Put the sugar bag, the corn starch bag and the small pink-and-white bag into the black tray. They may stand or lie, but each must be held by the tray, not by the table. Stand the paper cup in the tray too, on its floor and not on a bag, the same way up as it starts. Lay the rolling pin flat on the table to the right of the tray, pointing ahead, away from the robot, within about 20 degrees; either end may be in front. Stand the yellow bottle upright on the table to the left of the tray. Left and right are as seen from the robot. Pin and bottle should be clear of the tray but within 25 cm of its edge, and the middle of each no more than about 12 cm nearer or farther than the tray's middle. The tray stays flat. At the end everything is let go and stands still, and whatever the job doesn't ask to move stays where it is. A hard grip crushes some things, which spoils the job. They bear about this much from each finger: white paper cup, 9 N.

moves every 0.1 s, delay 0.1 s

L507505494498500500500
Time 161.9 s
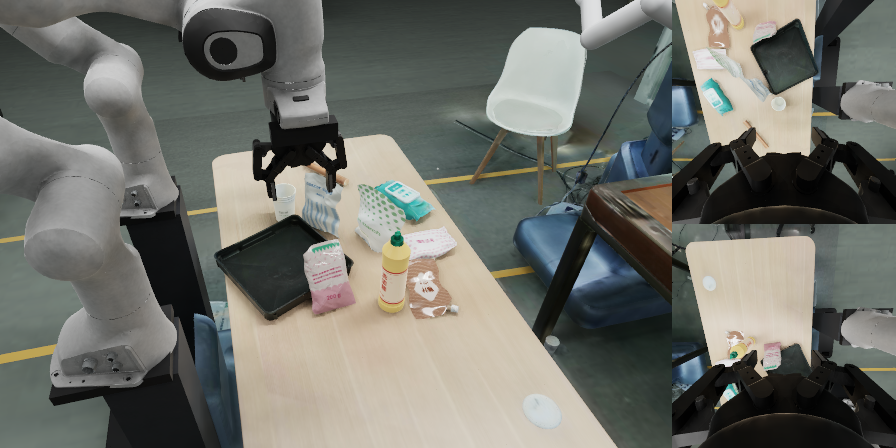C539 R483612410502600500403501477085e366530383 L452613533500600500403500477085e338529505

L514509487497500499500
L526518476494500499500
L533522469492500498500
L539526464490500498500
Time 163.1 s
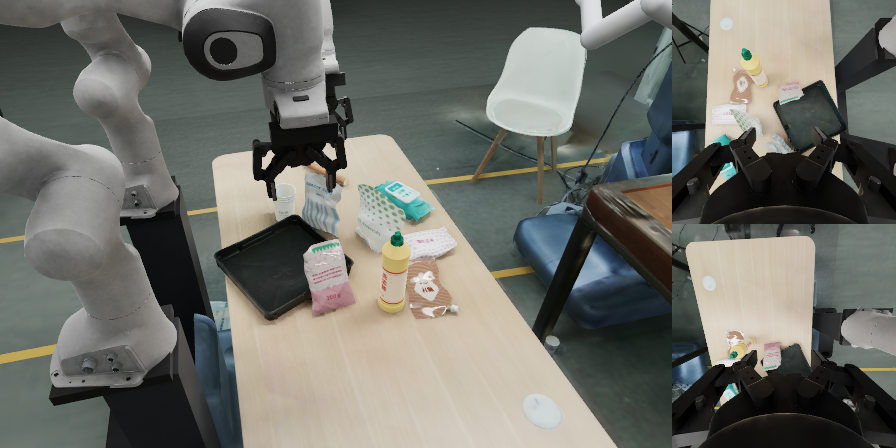C539 R483612410502600500403501477085e366530383 L494642493508593465403500476085e387524512

L543526463490500498500
L543526462490500497500
L543526461490500497500
L541526463490499497500
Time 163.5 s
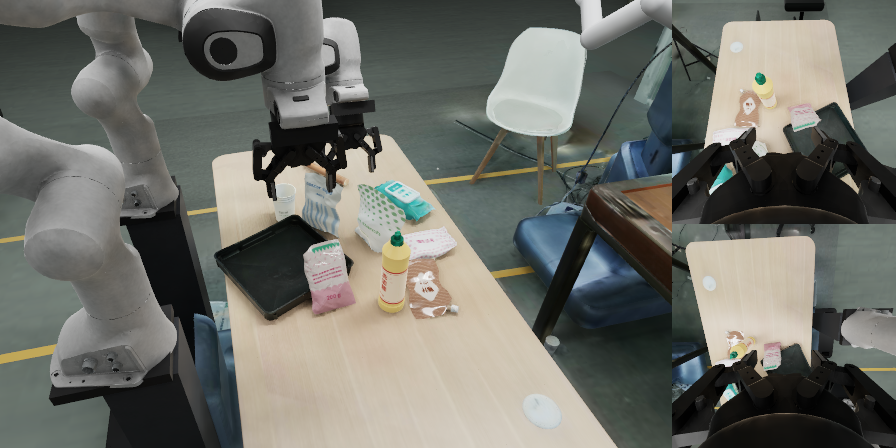C539 R483612410502600500403501477085e366530383 L511653478512587452403500476085e408531509

L540525465490500498500
L534519470492500498500
L528516477493500498500
L519510484495500498500
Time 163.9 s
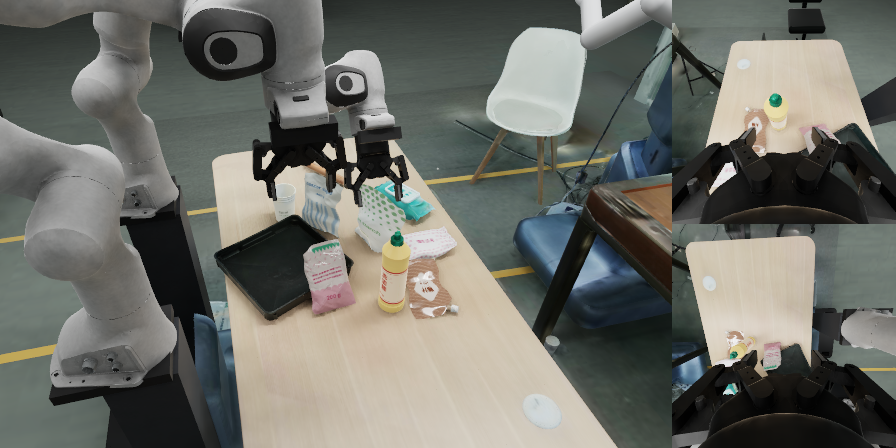C539 R483612410502600500403501477085e366530383 L525662465514581443403499476085e423540507

L514508488496500499500
L508504495
L503500498
hold
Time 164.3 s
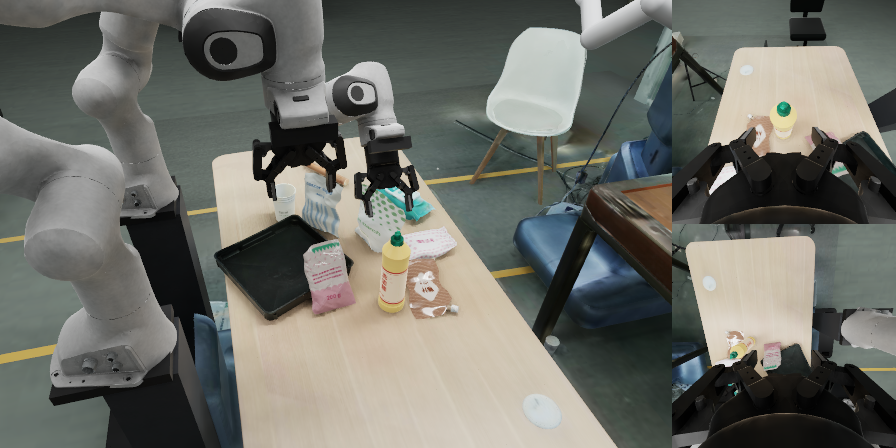C539 R483612410502600500403501477085e366530383 L528665462514579441403500476085e427544507

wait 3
L501507493
L503515487
L506527479
L509531477
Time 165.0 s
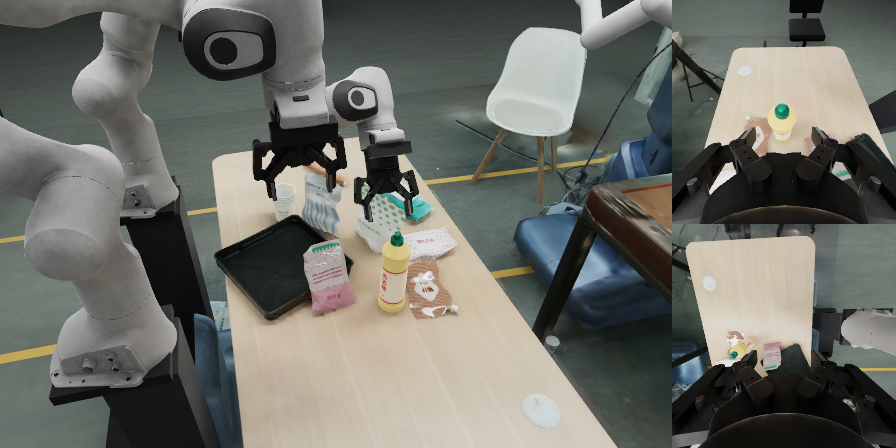C539 R483612410502600500403501477085e366530383 L529670458514579440403499476085e430547506

L509529478
L508525481
L506518486
L505514489
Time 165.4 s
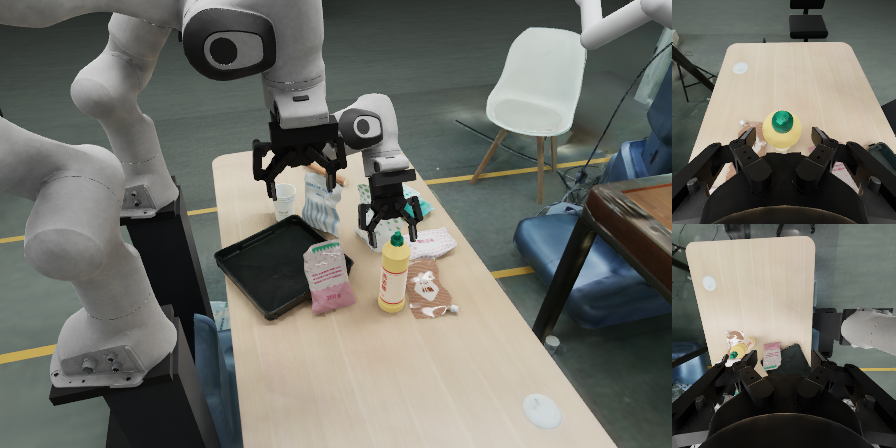C539 R483612410502600500403501477085e366530383 L531680450514579440403499476085e436554503

L503506495
L502502498
hold
hold
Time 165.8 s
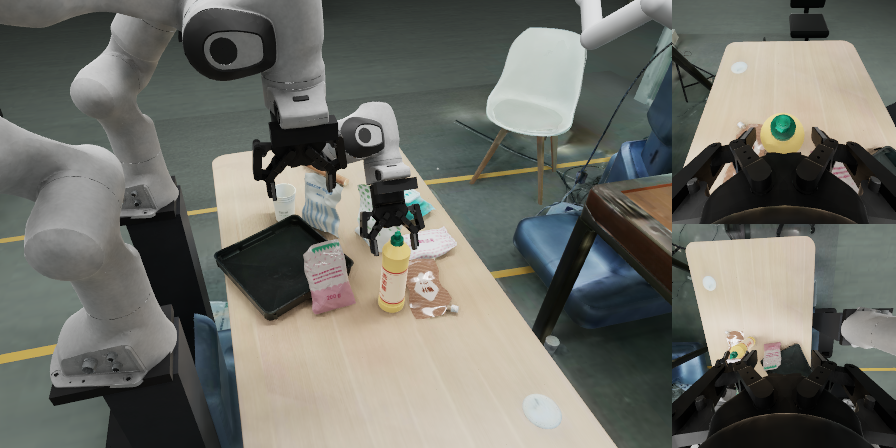C539 R483612410502600500403501477085e366530383 L531682449514579440403499476085e437556502

L501500500500499499460
L501500500500499499460
L500500500500500500460
L500500500500500500460
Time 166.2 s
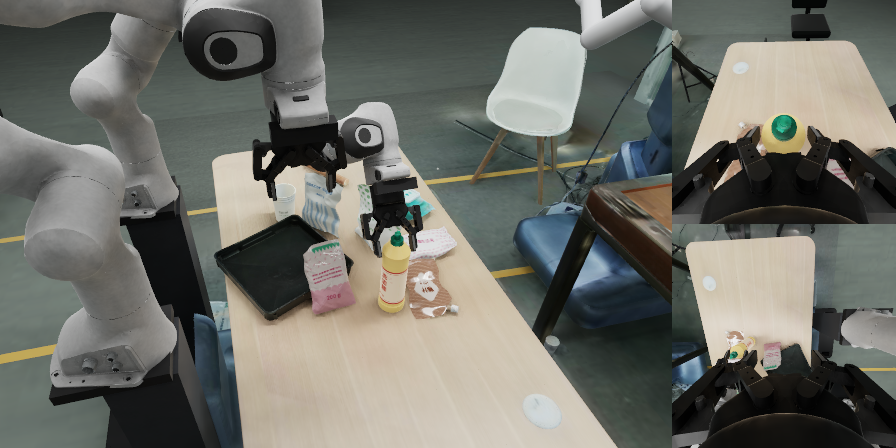C539 R483612410502600500403501477085e366530383 L532682448515579440403500475063e437556502

L500500501500500500460
L500500500500500500460
L500500500500500500460
L500489500500500500460
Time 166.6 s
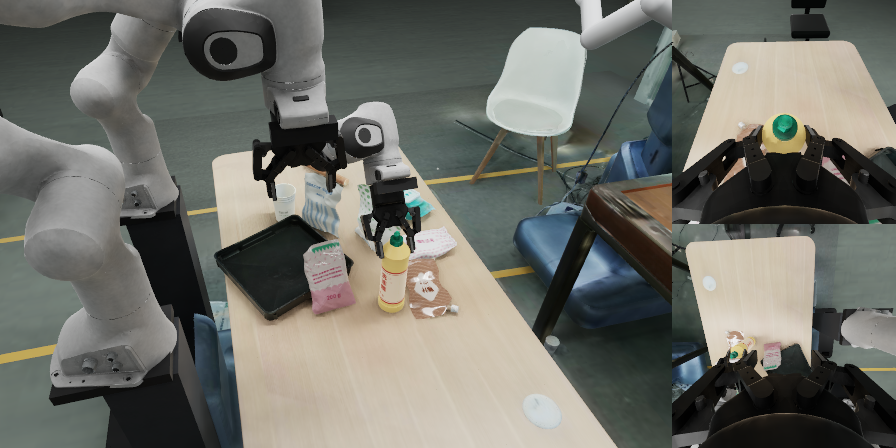C539 R483612410502600500403501477085e366530383 L532682449515579440403500475061e436555502

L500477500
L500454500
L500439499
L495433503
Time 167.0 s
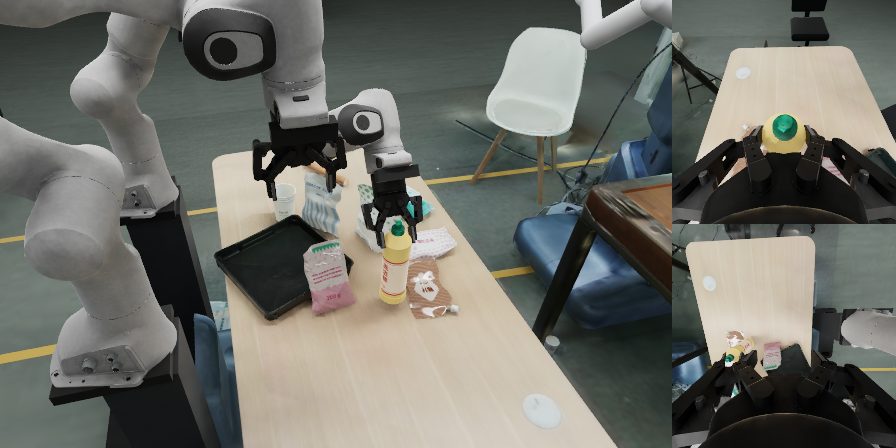C539 R483612410502600500403501477085e366530383 L532666448516578440403500475059e430549503

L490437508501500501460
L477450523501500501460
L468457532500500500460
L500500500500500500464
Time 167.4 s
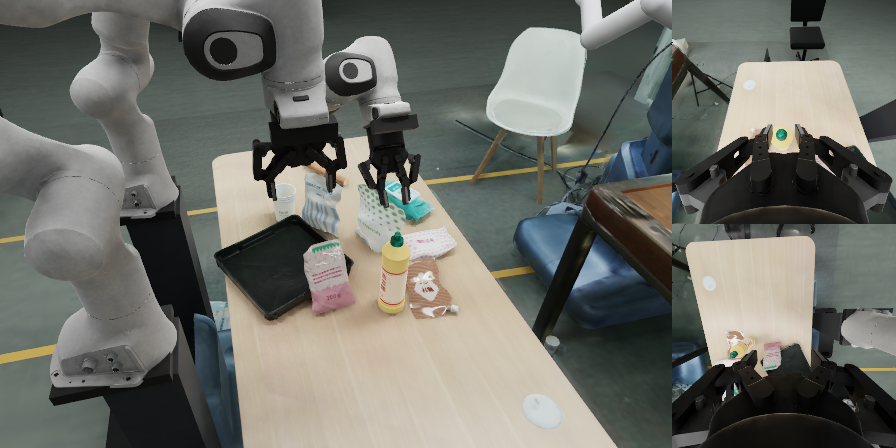C539 R483612410502600500403501477085e366530383 L525643456516579441403500475027e419538505

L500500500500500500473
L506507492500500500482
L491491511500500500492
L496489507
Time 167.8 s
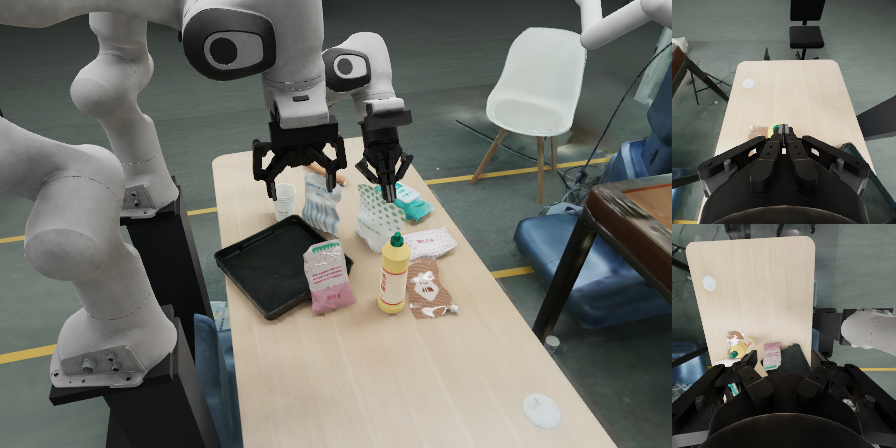C539 R483612410502600500403501477085e366530383 L525643457516579440403501474001e417536506

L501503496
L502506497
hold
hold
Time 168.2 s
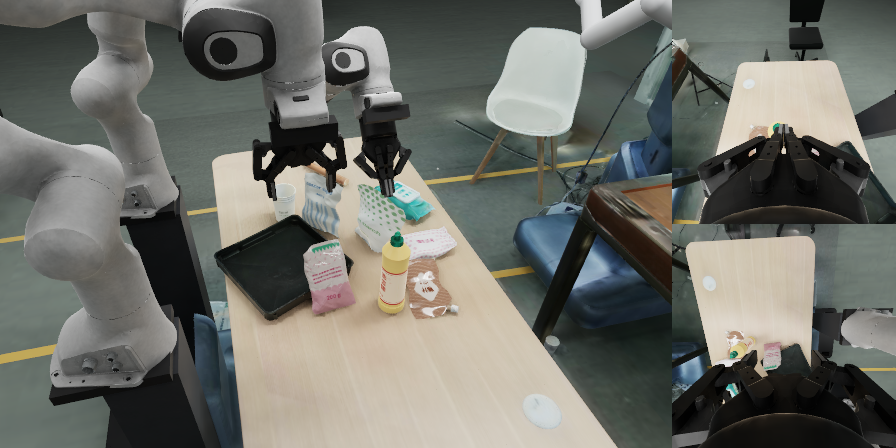C539 R483612410502600500403501477085e366530383 L525643456516579440403501475001e415535506

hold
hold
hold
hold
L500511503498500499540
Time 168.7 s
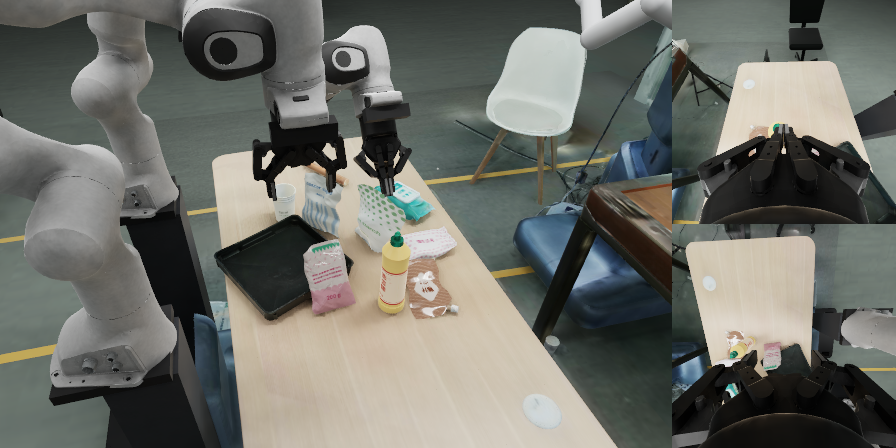C539 R483612410502600500403501477085e366530383 L525643456515579440403500475001e416535507

L501522507496500499540
L504540513492500498540
L506549516489500497540
L507547515489500497540
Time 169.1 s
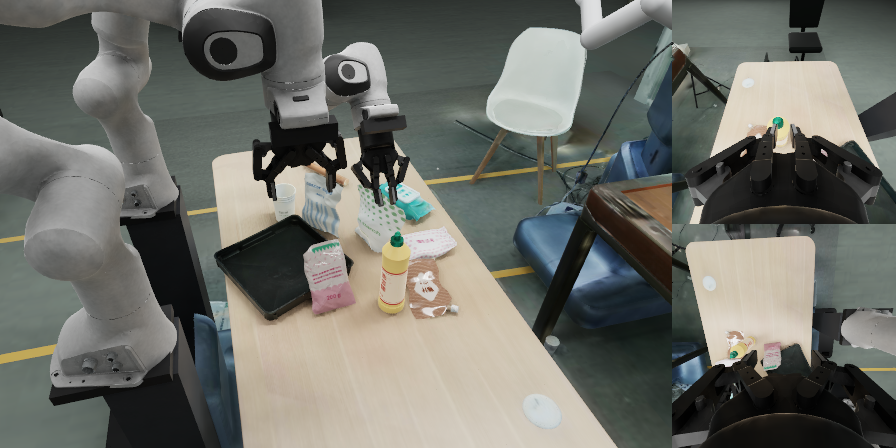C539 R483612410502600500403501477085e366530383 L526657461517573433403500475030e422540509

L506540512490500497540
L506524507493500498540
L504517504495500498537
L502508502498500499528
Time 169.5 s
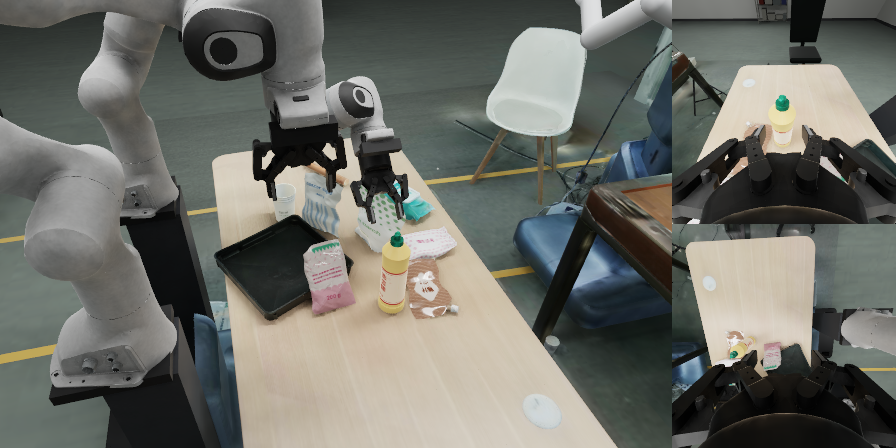C539 R483612410502600500403501477085e366530383 L527671465518565426403500475065e431548514

L502501499499500499520
L501498499499500500511
hold
hold
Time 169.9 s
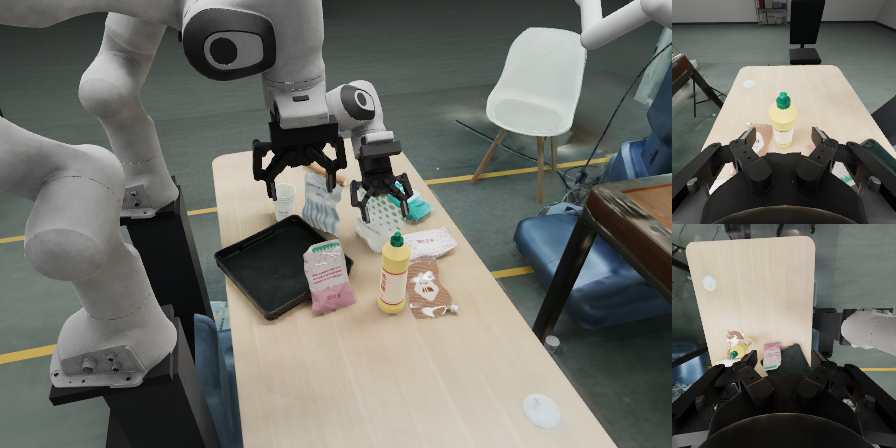C539 R483612410502600500403501477085e366530383 L527671465519564425403499475085e432549515

hold
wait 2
L503508492
L506515484501500500500
L509524474
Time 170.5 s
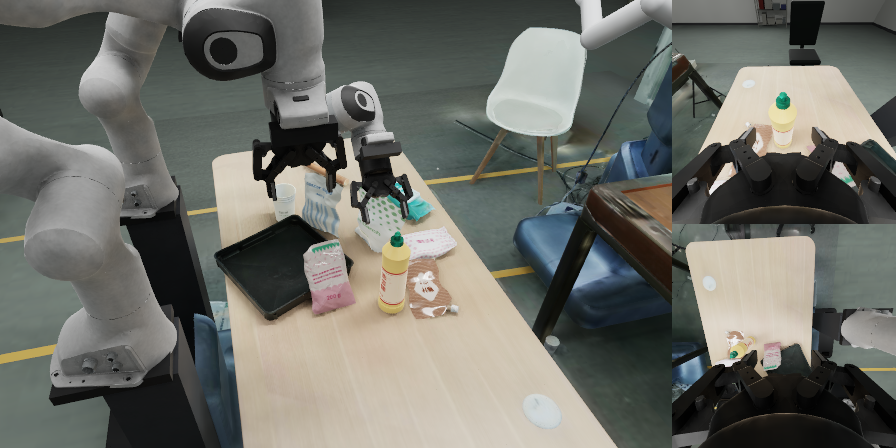C539 R483612410502600500403501477085e366530383 L528674463518564425403499476085e434551514

L510526470
L509524472
L509522477
L507516482
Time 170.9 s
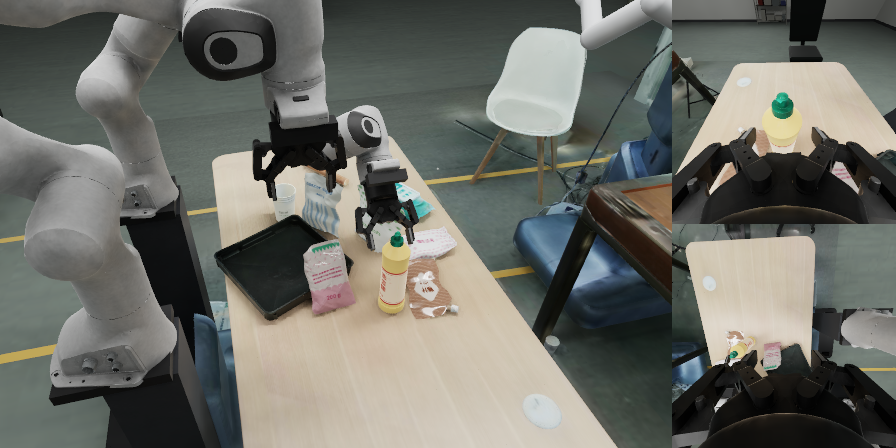C539 R483612410502600500403501477085e366530383 L531684451518565426403499476085e440559510

L506512486
L504505493
L502501499
L501499501
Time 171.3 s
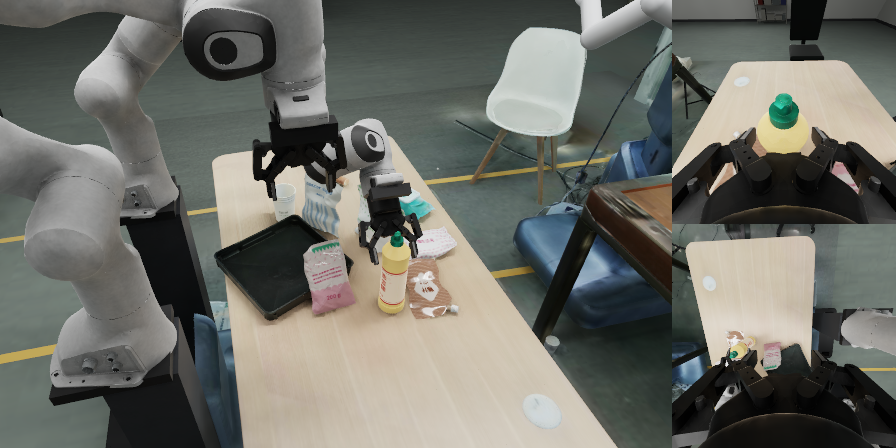C539 R483612410502600500403501477085e366530383 L532687447518565426403500475085e442563508

hold
hold
hold
L500499500500500500460
L500499500500500500460
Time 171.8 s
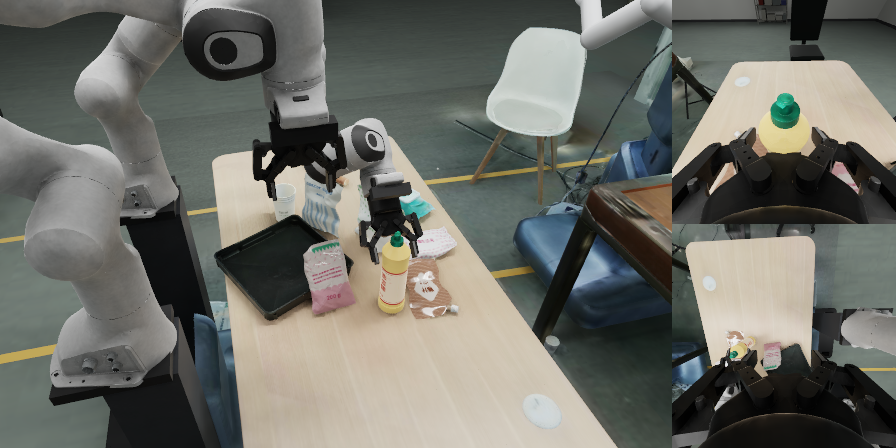C539 R483612410502600500403501477085e366530383 L532687447519565426403500475082e442563508

L500499500500500500460
L500500500500500500460
L500500500500500500460
L500500500500500500460
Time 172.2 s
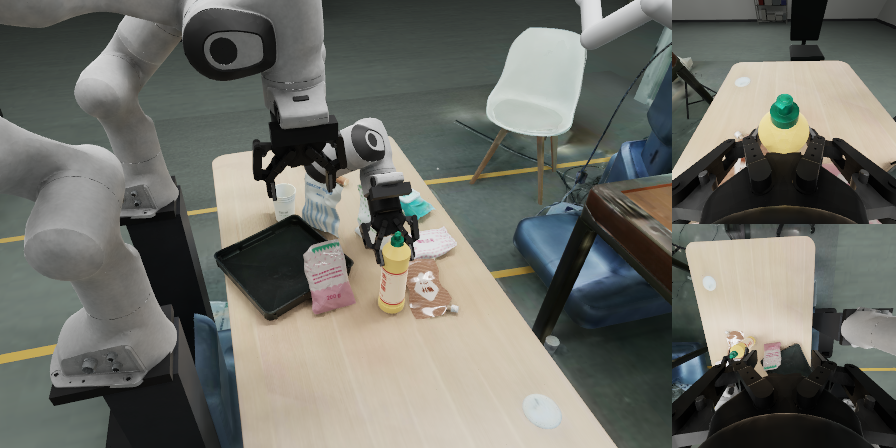C539 R483612410502600500403501477085e366530383 L532687447519565426403500475061e442563508

L500500500500500500460
L500489500500500500460
L500477500
L500453500
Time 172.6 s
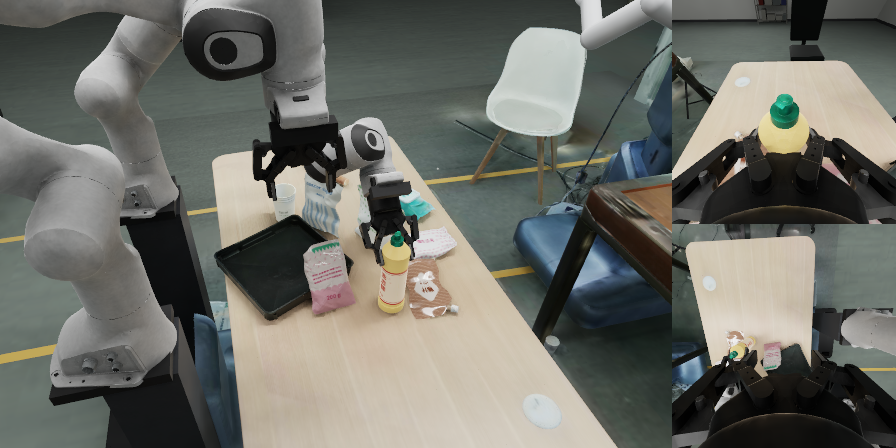C539 R483612410502600500403501477085e366530383 L532684447519565426403500475061e439559508

L501438500
L494431503
L489434507
L473445518
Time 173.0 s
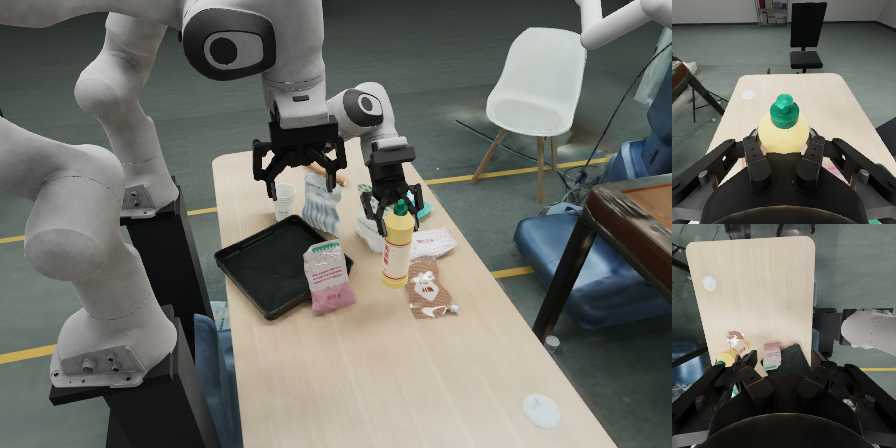C539 R483612410502600500403501477085e366530383 L531658448519565426403500475061e428546509

L462454526
L448475535
L444488536
L444499537
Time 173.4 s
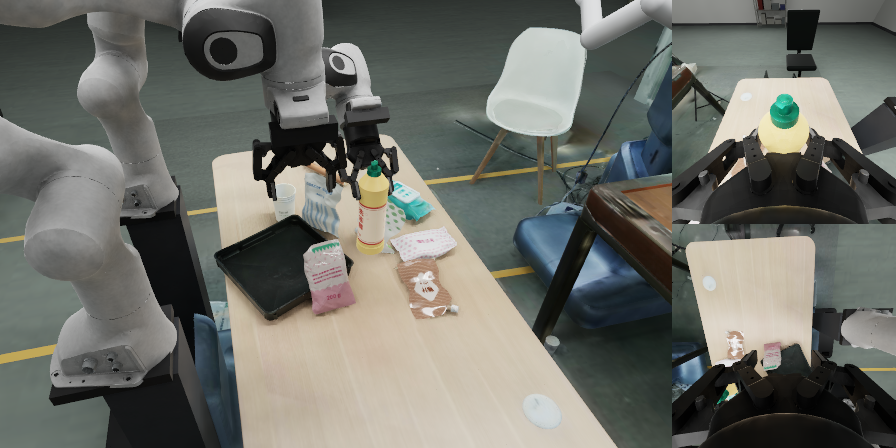C539 R483612410502600500403501477085e366530383 L512647461518565426403500475061e410532511

L445501537
L447499538
L447499539
L450500542
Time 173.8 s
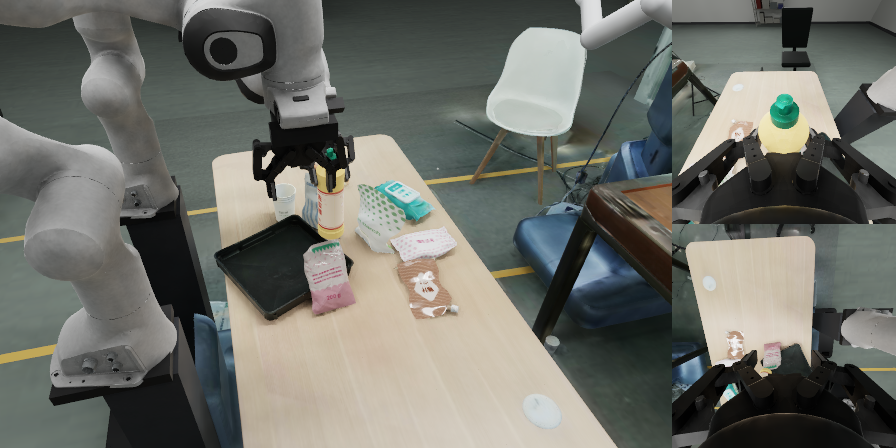C539 R483612410502600500403501477085e366530383 L492649475519565426403499475061e396526513

L452501545
L454501548
L455500548
L458500550
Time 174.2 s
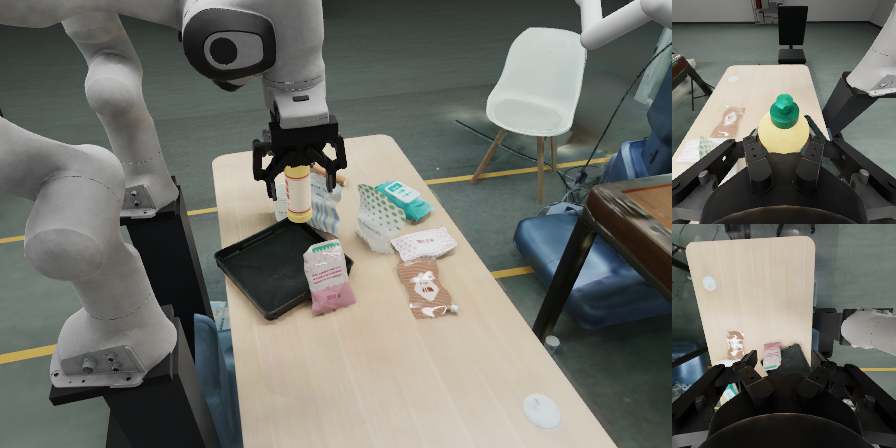C539 R483612410502600500403501477085e366530383 L472650494519565426403500475061e383523514

L460500552
L462501555
L463501555
L465502556
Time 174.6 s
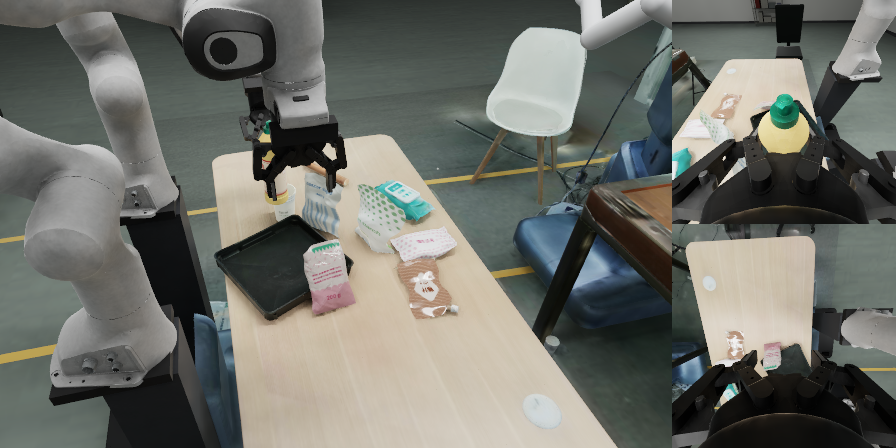C539 R483612410502600500403501477085e366530383 L453652518519565426403500475061e377522518

L466503556
L467511556
L468518554
L477536538
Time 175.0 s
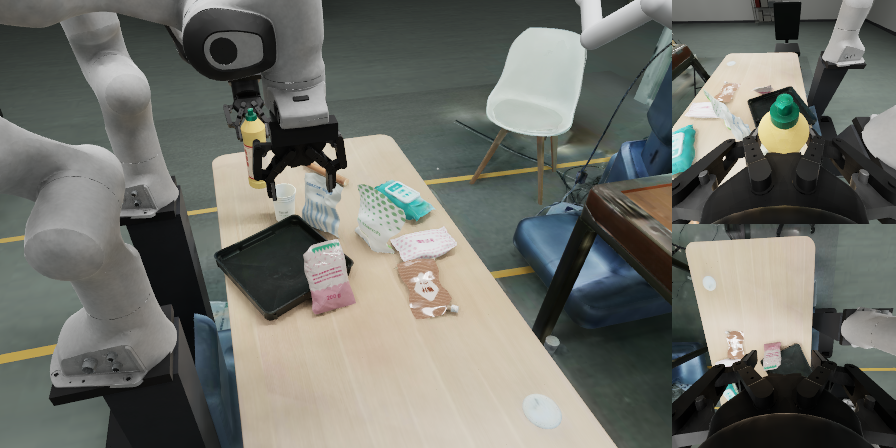C539 R483612410502600500403501477085e366530383 L438657541519565426403500475061e382524527

L487549525
L498552508
L503546503
L504530501
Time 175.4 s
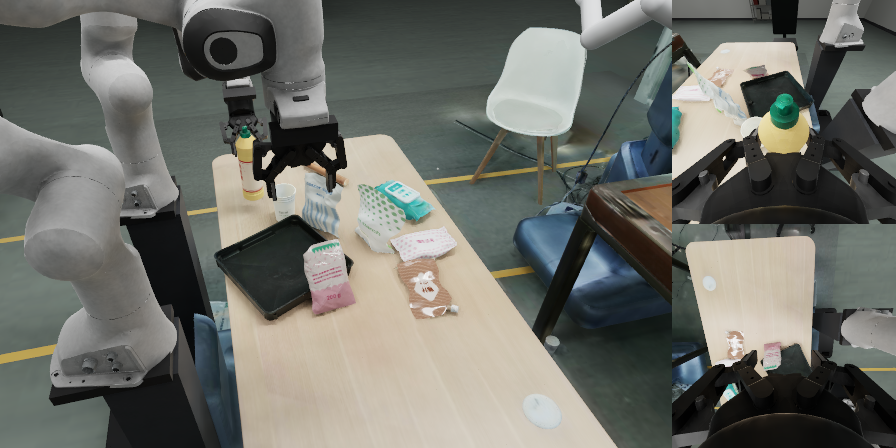C539 R483612410502600500403501477085e366530383 L434678546518565426403499475061e397531540

L502522502
L501516502
L502514501
L502507500
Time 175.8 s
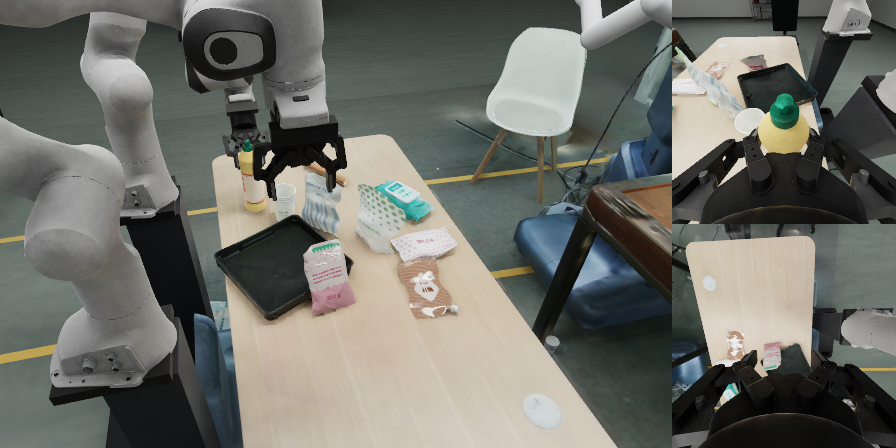C539 R483612410502600500403501477085e366530383 L435685547518565426403500475061e404536545

L502501500
L501499501
L501499501
L501499501
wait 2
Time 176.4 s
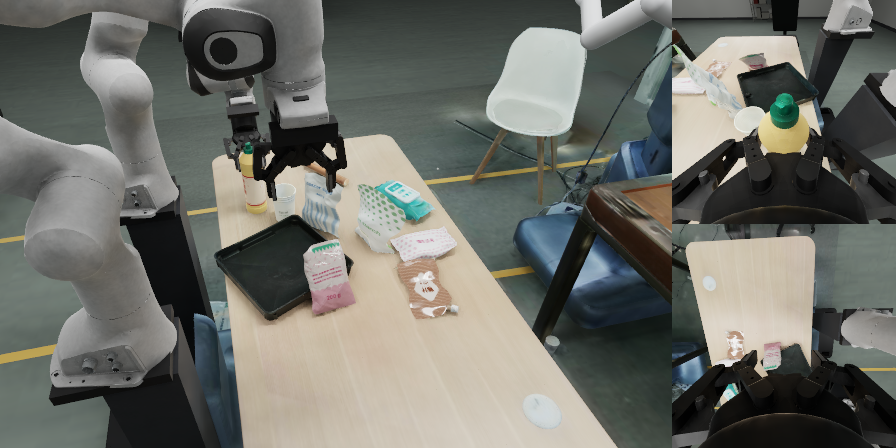C539 R483612410502600500403501477085e366530383 L435686547519565426403500475061e405537546

hold
hold
L500499500500501500524
L500499500500501500524
L500499500500500500524
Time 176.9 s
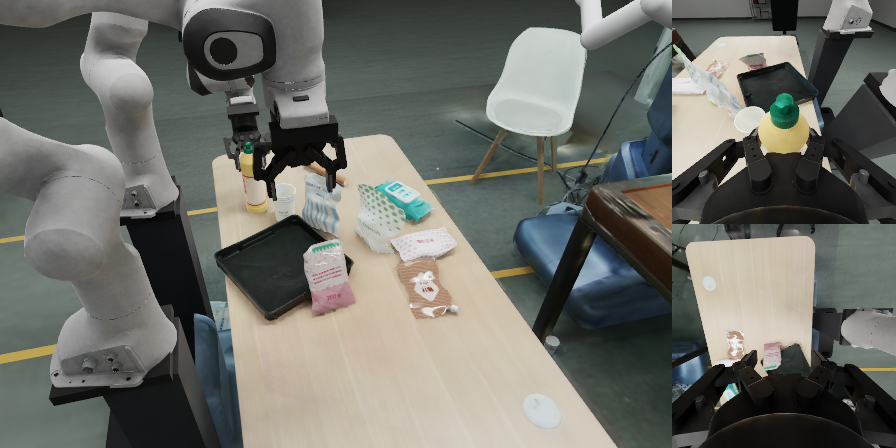C539 R483612410502600500403501477085e366530383 L435686547518564426403500476064e405537546

L500501501500500500518
L498503500500500500509
L499503500
hold
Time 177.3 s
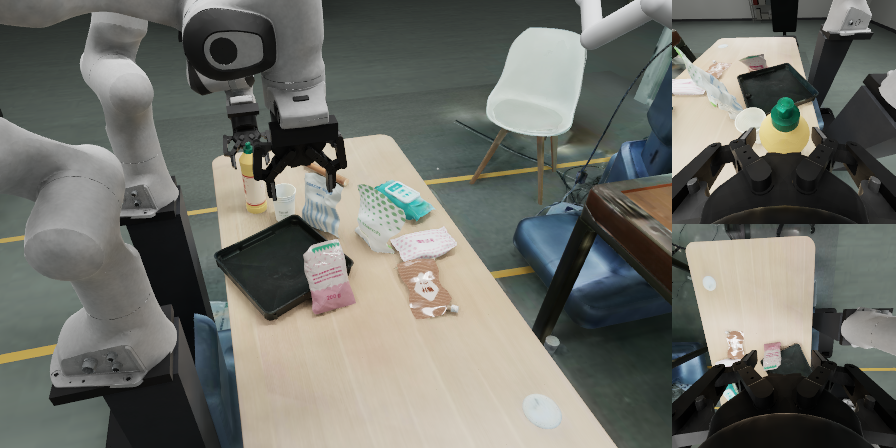C539 R483612410502600500403501477085e366530383 L435686547518564426403500476085e405537546

hold
hold
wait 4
R506503495 L498493508
R512506490 L496486515
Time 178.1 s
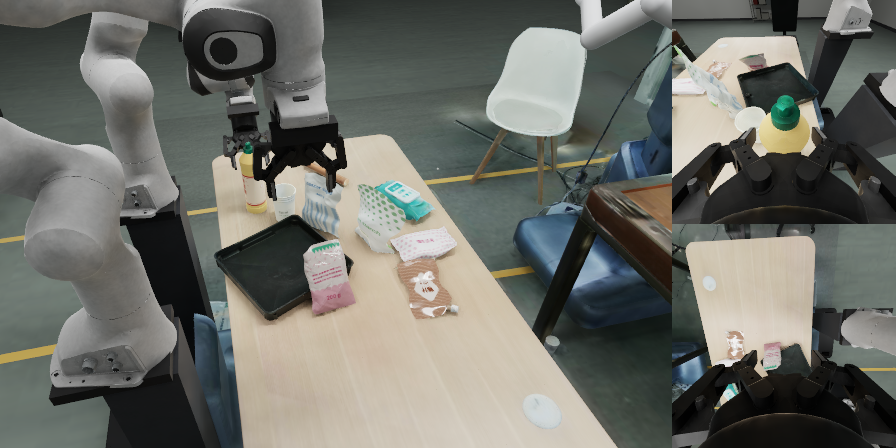C539 R483612410502600500403502477085e368530384 L435686547519564426403500476085e404536546

R524511480 L494474530
R531514475 L493467538
R535515473500500501500 L507479545507496502500
R534515473 L521494545513491505500
